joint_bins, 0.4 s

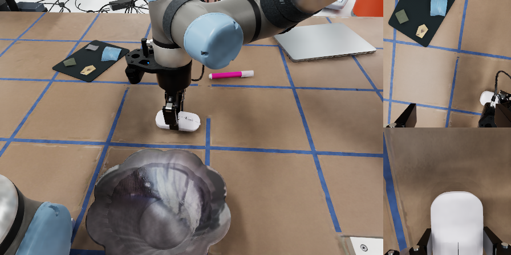R joints 127 -63 106 -133 -90 -48, 386 79 20, -1 0 -100, 100 -10 -1, 59. L joints -89 -92 -89 -91 91 -7, 503 259 327, -3 2 -100, 14 -99 -3, 88. Camera -68 11 481, 68 5 -73, 6 -100 -1

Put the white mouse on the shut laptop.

120 106 130 146 127 129 53 128 128 128 128 128 128 255
